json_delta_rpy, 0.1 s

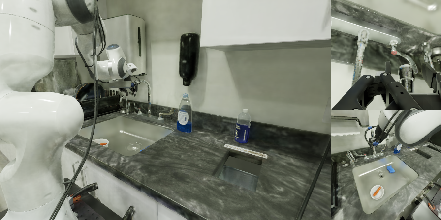R 667 351 200, 53 21 -82, -37 93 0, 50. Camera -100 -441 395, 80 54 -27, 56 -83 0

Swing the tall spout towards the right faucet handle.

{"arm": {"grip": 0.57}}
